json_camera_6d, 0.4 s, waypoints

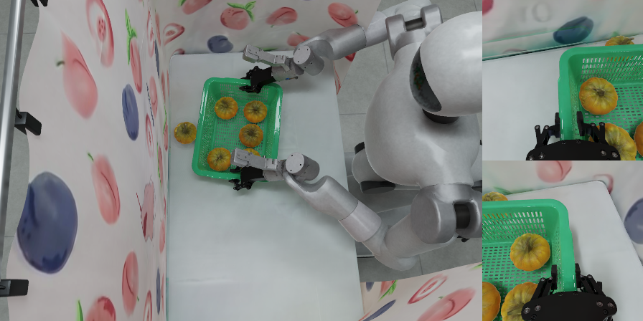R 12 -258 1337, -74 13 66, 10 -95 30, 25. L -21 48 1240, -74 12 66, 11 -95 29, 25. Camera 1294, 0 -30 -95
{"right": {"position": [0.012, -0.258, 1.337], "rotation": [-0.665, -0.288, -0.689, 0.102, -0.949, 0.297], "gripper": 0.025}, "left": {"position": [-0.021, 0.048, 1.240], "rotation": [-0.666, -0.286, -0.689, 0.105, -0.950, 0.293], "gripper": 0.025}}

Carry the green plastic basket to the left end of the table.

{"right": {"position": [0.012, -0.260, 1.337], "rotation": [-0.664, -0.289, -0.689, 0.108, -0.950, 0.294], "gripper": 0.012}, "left": {"position": [-0.021, 0.048, 1.240], "rotation": [-0.665, -0.287, -0.689, 0.105, -0.950, 0.293], "gripper": 0.011}}
